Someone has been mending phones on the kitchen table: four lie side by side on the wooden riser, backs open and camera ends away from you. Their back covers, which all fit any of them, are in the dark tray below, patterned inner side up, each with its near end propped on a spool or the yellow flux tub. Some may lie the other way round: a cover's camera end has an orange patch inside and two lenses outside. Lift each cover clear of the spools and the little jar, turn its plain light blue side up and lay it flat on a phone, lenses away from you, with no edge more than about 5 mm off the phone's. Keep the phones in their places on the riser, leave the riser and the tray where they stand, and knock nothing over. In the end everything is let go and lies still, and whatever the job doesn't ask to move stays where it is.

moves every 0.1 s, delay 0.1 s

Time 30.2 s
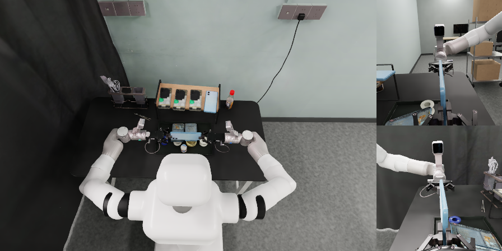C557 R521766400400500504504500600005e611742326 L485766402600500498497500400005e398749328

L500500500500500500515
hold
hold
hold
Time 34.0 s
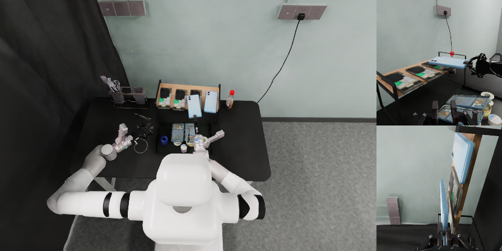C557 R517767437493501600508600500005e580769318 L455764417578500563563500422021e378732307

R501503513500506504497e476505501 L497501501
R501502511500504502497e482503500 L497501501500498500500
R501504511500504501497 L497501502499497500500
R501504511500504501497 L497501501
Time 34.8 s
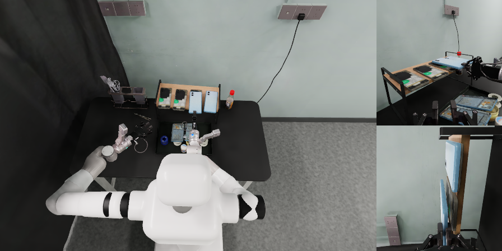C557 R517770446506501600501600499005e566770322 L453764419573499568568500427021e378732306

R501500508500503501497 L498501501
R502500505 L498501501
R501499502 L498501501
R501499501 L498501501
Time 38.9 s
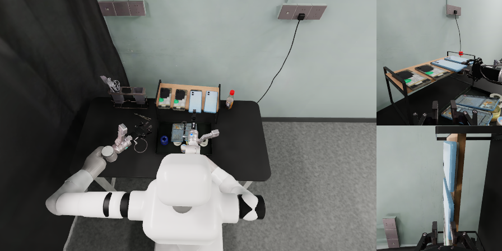C557 R517771447507501600502600499022e565770324 L452764419573499568568500427021e378732306

R500498507
R500498509
R500498509
R501498509
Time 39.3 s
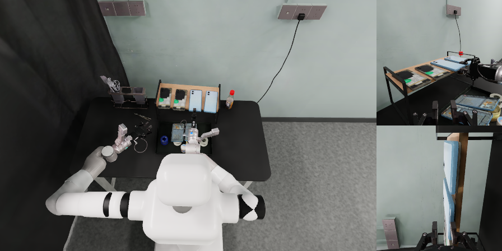C557 R517771450507501600501600499022e564769325 L452764419573499568568500427021e378732306

R500498506
R500498503
hold
hold
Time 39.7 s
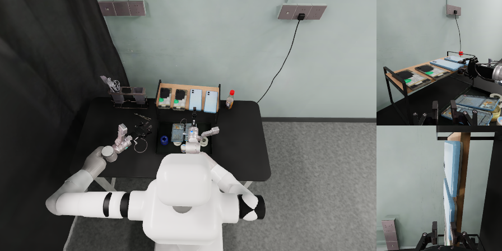C557 R517771451507500600501600499022e564769325 L452764419573499568568500427021e378732306

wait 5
R500500488498501500500
R499501477496500500500
R497504467494498501500
R498507463494498500500
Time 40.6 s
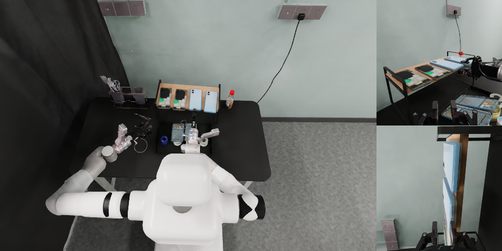C557 R517770446508504600501600496022e566769324 L452764419573499568568500427021e378732306

R497506465495499500500
R496510466494499500500e504509475
R496512465494498500500e501510470
R497516462493499501500
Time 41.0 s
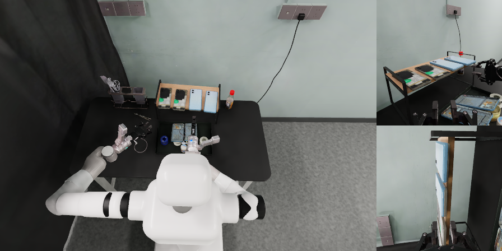C557 R516773433506512599501599488022e570772316 L452764419573499568568500427021e378732306

R499510475495500501500
R497512476496499501500e498506476
R498515471495499500500e497507469
R497524464492499501500
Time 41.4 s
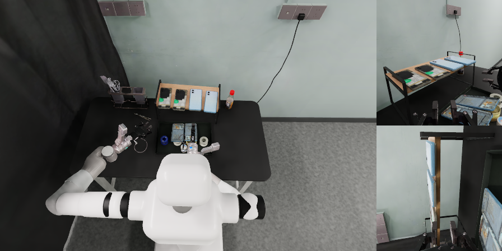C557 R515777422505518598500598482022e571774308 L452764419573499568568500427021e378732306

R498514478495499501500
R498517481496499500500
R498520480496499500500e493503474
R497523478495499499500e491503470
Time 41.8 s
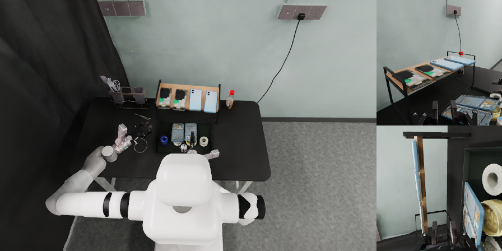C557 R513784412503525597501597475022e570775298 L452764419573499568568500427021e378732306

R499519482495500500500
R499512489497500501500
R499511494497500501500
R500512496
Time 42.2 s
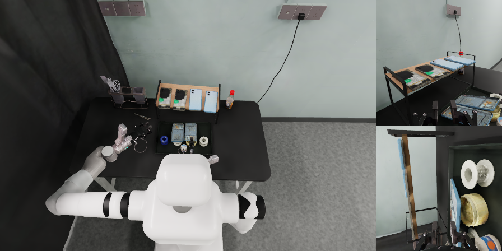C557 R512790407503529596500596471022e568776292 L452764419573499568568500427021e378732306

R500512498e494500491
R500510498498500499500e494500491
R500510498
R500509498
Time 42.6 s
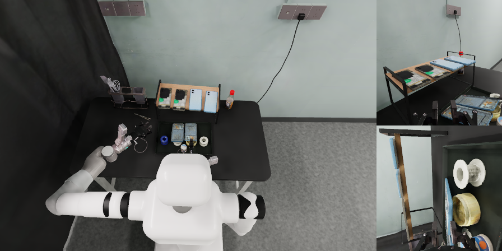C557 R512793407503531595500595469022e567776290 L452764419573499568568500427021e378732306

R500510498498499500500
R500508498
R502504499
R501503499
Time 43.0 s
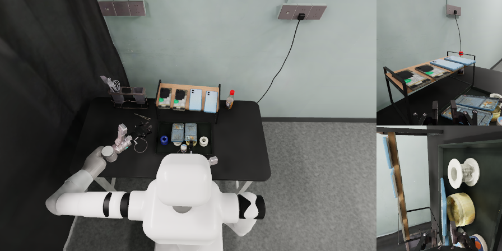C557 R512796407502533595500595467022e567776290 L452764419573499568568500427021e378732306

R501502499
R501502499
R501501499
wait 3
R500502505
R499504509
R499502510
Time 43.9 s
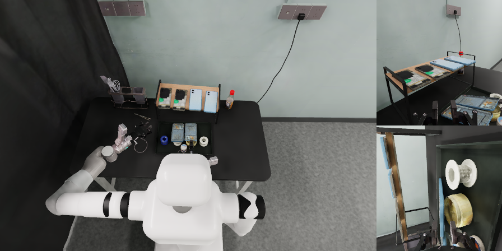C557 R512797407502533594500594467022e567776290 L452764419573499568568500427021e378732306

R499501509500500500494
R499501508500500500494
R499500508500500500495
R499500506
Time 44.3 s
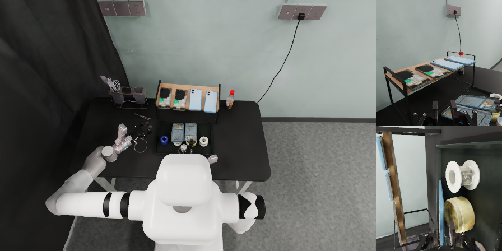C557 R512798410502534594501594466017e566776292 L452764419573499568568500427021e378732306

R499500507
R499501507
R499500506
R499499503
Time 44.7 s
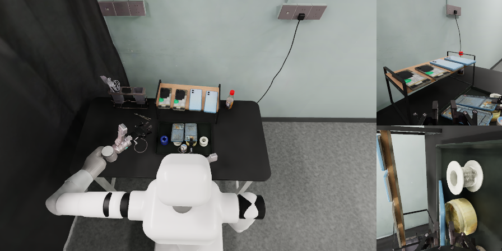C557 R512799413502534594501594466017e565776294 L452764419573499568568500427021e378732306

R499499501501500501484e503500505
R499498501501500501484e503500505
R499499500500500499492
hold
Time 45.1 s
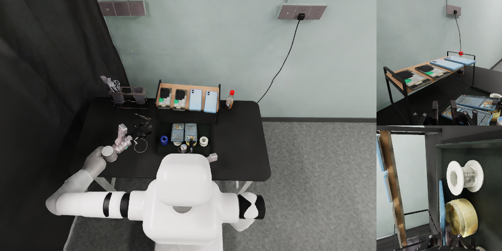C557 R512799413502533594501594467005e566776295 L452764419573499568568500427021e378732306

hold
hold
hold
hold
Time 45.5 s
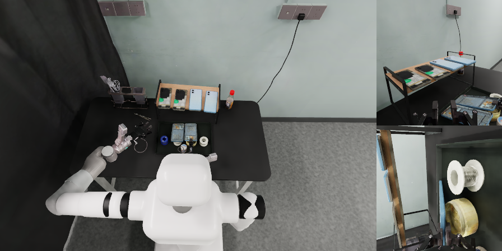C557 R512799413502533594500594467005e566776295 L452764419573499568568500427021e378732306

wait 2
R501489497503499499497 L499501497500501500500
R502477495505497498497 L498501494500504500500
R504469491506492495497 L497502493500506500500
R505467490508487491497 L497502494500506500500
R507471491508485490497 L499501495500506500500
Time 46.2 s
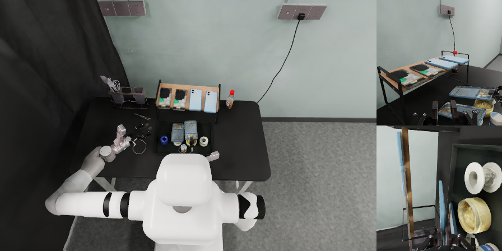C557 R513787410494525597511596476005e575774294 L452765416578500563563500422021e378731306

R506477492507485489497 L501500495500506500500
R506480493507485489497 L502500495500506500500
R506482494508485489497 L502501495500506500500
R507483496508485489497 L503501495500506500500
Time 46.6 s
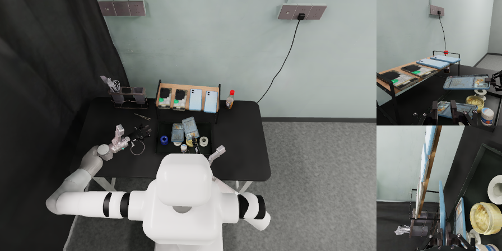C557 R515781408479519596528595487005e589769294 L452765414583500556556500417021e378732307

R507485497508485489497 L504501495500506500500
R507485498509486490497 L505500495500506500500
R507487497509486490497 L506500496500506500500
R506488497509485490497 L507500496500507500500
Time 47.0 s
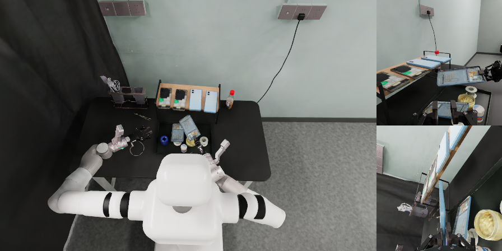C557 R517775405459513590544589508005e605759296 L455766411588500547547499412021e379733309

R506489498510485490497 L508501496500507500500
R506490499510486490496 L508500496500506500500
R507492499510487490497 L508500496500506500500
R506492499511486490497 L509500496501507500500
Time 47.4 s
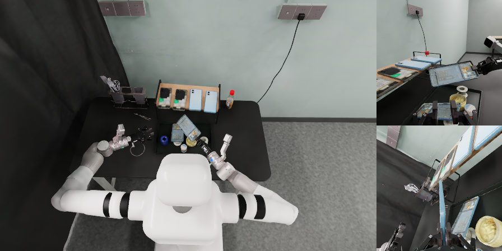C557 R518771404443509582552581527005e613751298 L457766409592500539539499408021e380735311

R506494500511486491497 L510500496501507500500
R506494501511486491497 L510500497500506500500
R506495500511487491496 L510500497500506500500
R505495501512487492497e504493506 L511500497500506500500
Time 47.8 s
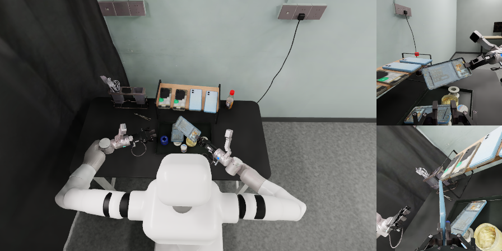C557 R519769403428505569553568550005e618745300 L461766407595500530530500405021e382737314

R504496500512486493497 L512500497500507500500
R505496501512487493497 L512499497500507500500
R505496502513487493497 L512499498500506500500
R504497501513486494497 L513499498500506500500
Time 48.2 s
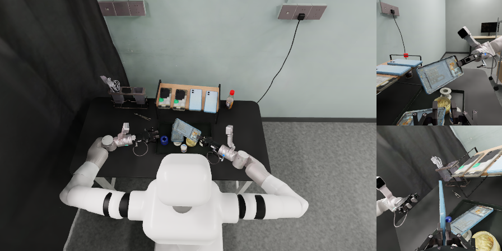C557 R520767402416503554547552571005e619742303 L466766405598500521521499402021e385740317

R503498501512486495496 L513500497500507500500
R502498501512487496497 L513499498500507500500
R502498501513487496497 L514499499500506500500
R502498501514487497497 L514499499501506500500
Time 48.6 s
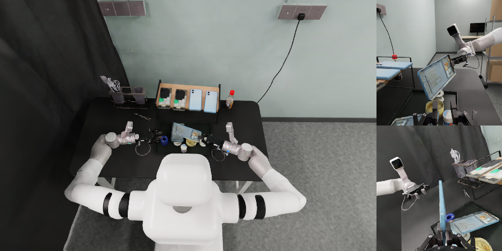C557 R521766401407502536534535587005e618743309 L471766403599500512512499401021e388742321

R501498502512488497497 L513500498501506500500
R500499503507492498497 L509499500500504500500e502496512
R500498502507493499496 L507499500500503500500e501494511
R500499500509492500496 L506500500500503500500
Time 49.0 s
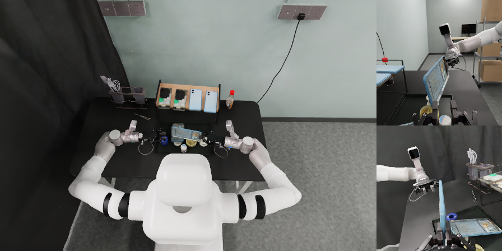C557 R522766401402501521521520596005e615744316 L475766403600500505505499400021e390742325

R500499501509491500496 L507500500500504500500
R500499501510490499497 L509500500500504500500
R499499502511490499497 L508499501500503500500
R499499502509492500497 L506499500e501495509
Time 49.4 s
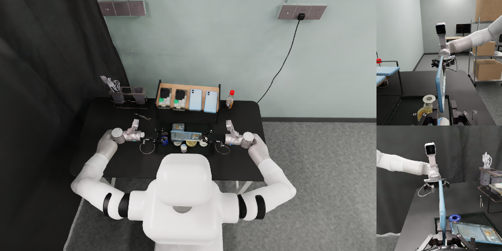C557 R522766400400501506506504600005e611745322 L478766402600500499499499400021e392742329

R499499502504496500496 L503500500e499494506
hold
hold
hold
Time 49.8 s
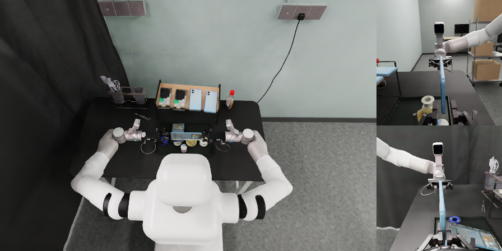C557 R522765401400501503503500600005e609746325 L479767402600500499499499400021e392741330

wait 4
L506499501501501500500
L510499501
L509500501
L508501499
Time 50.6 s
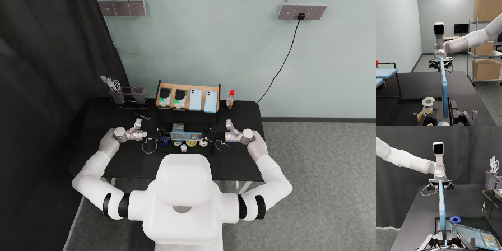C557 R521765401400501502502500600005e609746325 L481766403600500498498500400021e393741331

L508500499
L509500499e499496504
L506501500e499494505
L505501499
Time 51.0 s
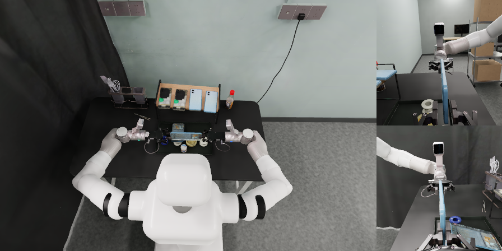C557 R521765401400501502502500600005e609746325 L484766402600500498498500400021e393741332

L505500500
L504500500500500500494
L503500500500500500494
L502501499500500500480
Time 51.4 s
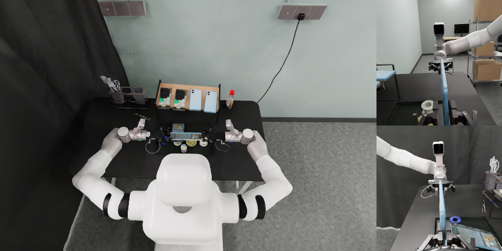C557 R521765401400501502502500600005e609746325 L485766403600500498498500400018e393740332

L501501499500500500483
L501501499500500500492
hold
hold
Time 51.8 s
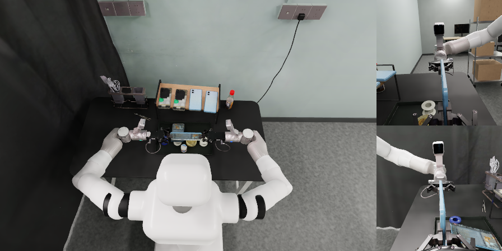C557 R522765401400501502502500600005e609746325 L486766402600500499499500400004e393740332

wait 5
R500500500500500501519
R500500500500500501519
R500500500500500500515
hold
hold
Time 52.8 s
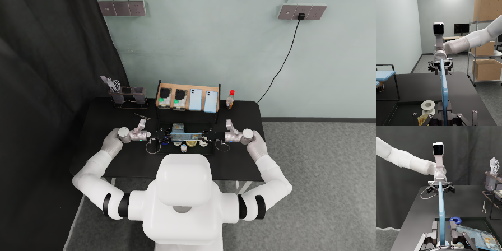C557 R521765401400500502502500600022e609746325 L486766402600500498498500400004e393740332

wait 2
R507500500 L495500500
R513500500 L491500500
R514500501500502500500 L489498503506494501496
R510500502500503500500 L490495504512489501496
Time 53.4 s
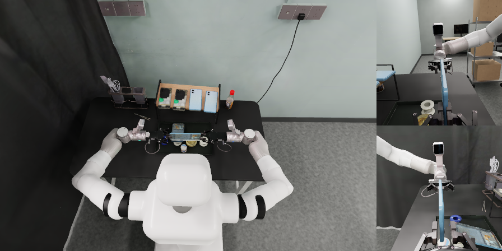C557 R525765401400501503503501600022e610745324 L484766403600500502502504400005e391740330

R509500501500504500500 L491494501514488501496
R510499502500504500500e511490495 L493496502514488502496
R513499502500505500500e513488493 L494496503514488503496
R513500502501506500500 L494496503514488503496
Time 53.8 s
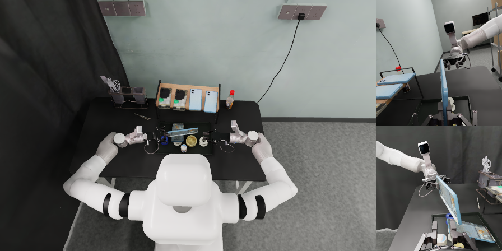C557 R529765401400501509509501600022e613743321 L481764405598500520519525405005e386737324

R513500503501507500500 L494496504514488504496
R513500503500507500500 L495497504514487505496
R513498504500507500500 L495496505514487506496
R513499505500507500500 L495497505513488506496
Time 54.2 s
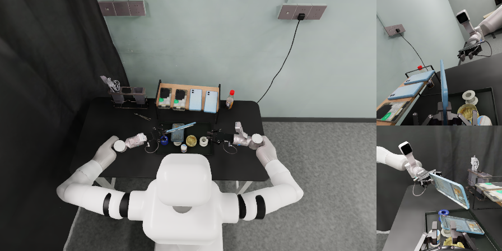C557 R534765403402501518518500598022e616740317 L479763408593500536533543416005e382735318

R512499505500507501500 L495498507512488506496
R512499505500508501500 L496499507512488507496
R511499505500508500500 L496499508512488508496
R511499504500507500500 L496498509512487508496
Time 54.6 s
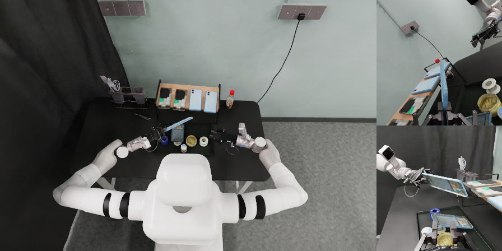C557 R539765405404501529529501596022e619738313 L477762411585500552541561433005e380733315

R510498505501507500500 L496499510511487509496
R510499505501507500500 L497499509510488509496
R510499505500507500500 L497499511510487509496
R511499506500507500500 L497499512510487510496
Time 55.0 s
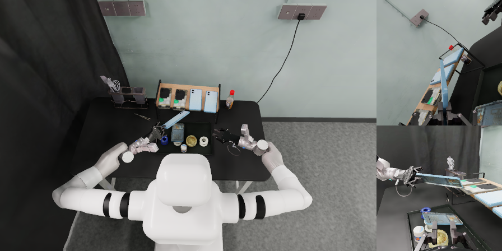C557 R544765407408501540540500592022e622736309 L475762417572500570543578455005e381734313

R510498506500507500500 L498500512509487510496
R510498506500507501500 L498500513509487511496
R509499505500507501500 L499501514508487511496
R510500505500507500500 L498501515507487511496
